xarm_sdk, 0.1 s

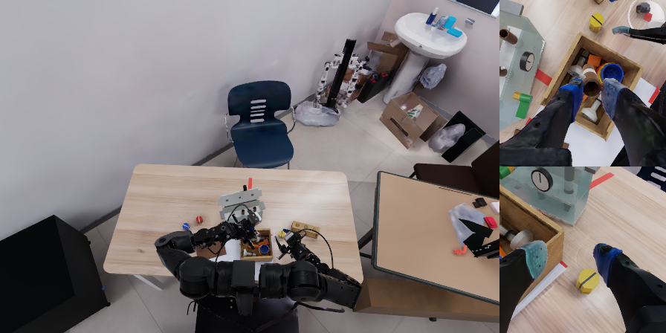R 263 -132 117, 72 60 -34, 67 -73 13, 41. L 239 -14 208, 32 -54 -78, -84 -55 3, 16. Camera -161 -4 1321, 54 1 -84, 4 -100 1
right.set_servo_cartesian([263.2, -131.6, 116.7, 159.3, -68.5, 61.8])
right.set_gripper_position(374)
left.set_servo_cartesian([239.2, -14.4, 207.5, 177.6, -38.8, -55.4])
left.set_gripper_position(146)

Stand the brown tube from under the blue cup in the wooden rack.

right.set_servo_cartesian([232.0, -84.7, 150.7, 144.9, -68.8, 79.2])
right.set_gripper_position(332)
left.set_servo_cartesian([239.0, -14.5, 207.4, 177.5, -38.7, -55.4])
left.set_gripper_position(0)
